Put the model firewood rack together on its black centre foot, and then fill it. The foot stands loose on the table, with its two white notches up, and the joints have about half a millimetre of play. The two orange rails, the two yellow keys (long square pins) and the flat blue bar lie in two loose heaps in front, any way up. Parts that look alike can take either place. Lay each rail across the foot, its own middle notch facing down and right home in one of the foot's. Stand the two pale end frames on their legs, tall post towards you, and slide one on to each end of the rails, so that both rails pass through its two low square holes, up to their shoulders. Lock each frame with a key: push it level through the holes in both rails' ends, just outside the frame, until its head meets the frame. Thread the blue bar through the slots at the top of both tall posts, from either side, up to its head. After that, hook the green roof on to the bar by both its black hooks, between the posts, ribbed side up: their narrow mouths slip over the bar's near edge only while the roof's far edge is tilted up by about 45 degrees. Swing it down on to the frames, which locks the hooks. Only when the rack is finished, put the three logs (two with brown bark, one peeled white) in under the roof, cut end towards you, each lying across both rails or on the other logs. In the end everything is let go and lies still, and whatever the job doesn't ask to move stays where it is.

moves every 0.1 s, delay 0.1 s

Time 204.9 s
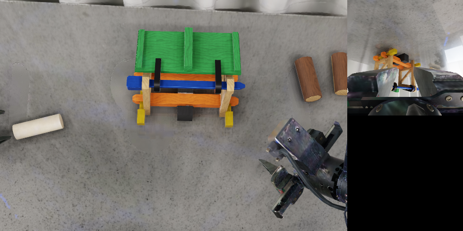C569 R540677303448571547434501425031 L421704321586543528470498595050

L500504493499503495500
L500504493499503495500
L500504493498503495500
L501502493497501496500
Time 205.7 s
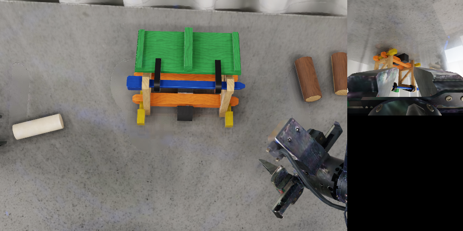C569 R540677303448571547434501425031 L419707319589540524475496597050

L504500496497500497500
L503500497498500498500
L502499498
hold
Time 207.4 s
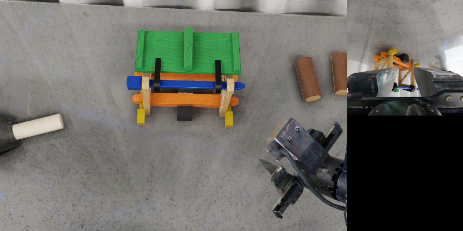C569 R540677303448571547434501425031 L426710319590538523476500597050

L504502504
L501500503
L499499502
L499499502
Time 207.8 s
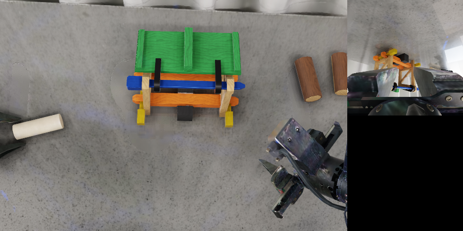C569 R540677303448571547434501425031 L427711320590538523476499597050

L499499502
L499499502
hold
hold
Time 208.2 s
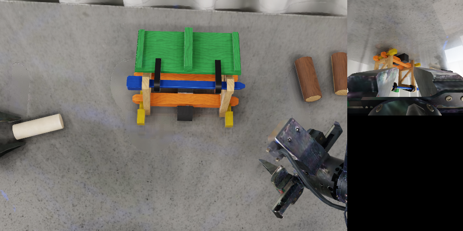C569 R540677303448571547434501425031 L427711320589538523475499597050

hold
hold
L500500500500500500460
L500500500500500500460
L500500500500500500464
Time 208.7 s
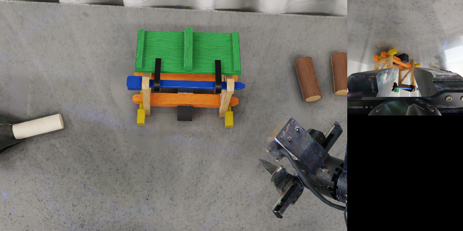C569 R540677303448571547434501425031 L427711320589538523475499597033

L500500500500500500472
L500500500500500500472
L500500500500500500472
L502491499500499500490
L504481497500498500490
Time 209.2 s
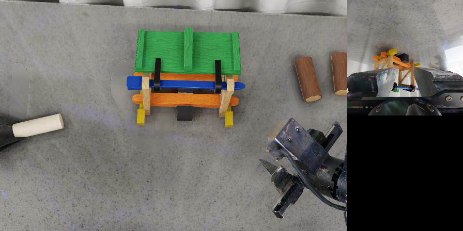C569 R540677303448571547434501425031 L427710320589538523475499597030

L513474494500493500490
L522474490499488500490
L528480490500486501490
L528484492501485501490
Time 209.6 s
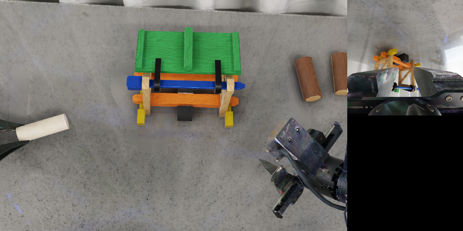C569 R540677303448571547434501425031 L433701315587540531466501594030

L524488495501486501490
L525489496501486501490
L527490495500485502490
L526491497500486502490
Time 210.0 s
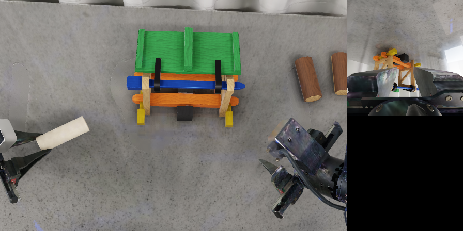C569 R540677303448571547434501425031 L445697309580541544451503587030

L526491499501485502490
L528491498501484503490
L527491499502485502490
L527491502502484502490
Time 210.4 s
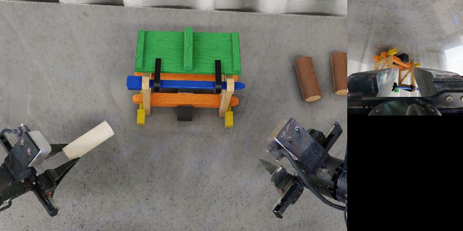C569 R540677303448571547434501425031 L457695304571544555437504578030

L529492501502482502490
L526492502503484502490
L525492505503483501490
L528495505502481501490
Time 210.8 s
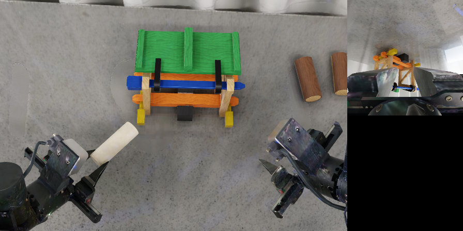C569 R540677303448571547434501425031 L469694302560547565425502566030

L523496505502484501490
L518498508502483501490
L517500510502483501490
L518499509502485500490
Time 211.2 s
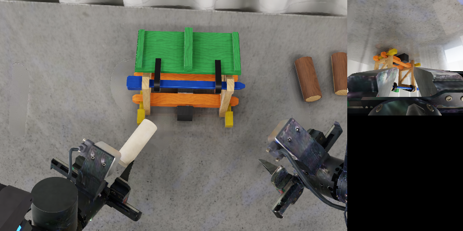C569 R540677303448571547434501425031 L480695302547549574415501553030

L509497508502488500490
L504499509502489500490
L504501510502490500490
L506501510502491500490
